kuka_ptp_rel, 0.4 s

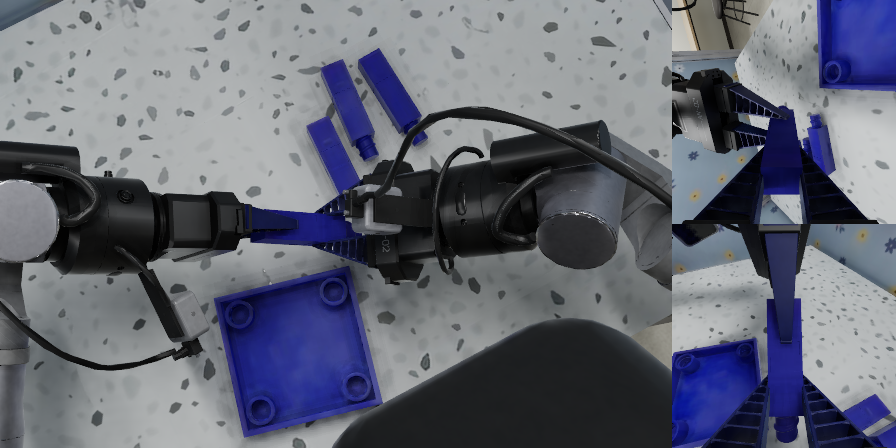R joints 1 -36 18 -126 -63 52 -131, 305 -37 133, 37 78 -50, 91 -42 0, 30. L joints -44 33 -28 -80 98 86 -98, 321 -2 158, -36 -73 -58, 24 53 -82, 30. Camera 176 13 1012, 14 -8 -99, -47 -88 0

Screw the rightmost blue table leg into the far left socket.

R: PTP_REL {A1 -0.12, A2 0.00, A3 0.02, A4 0.03, A5 0.00, A6 0.00, A7 0.00}
R: GRIP(49.7)
L: PTP_REL {A1 0.00, A2 -0.01, A3 0.00, A4 -0.20, A5 0.08, A6 0.00, A7 -0.01}
L: GRIP(0.0)
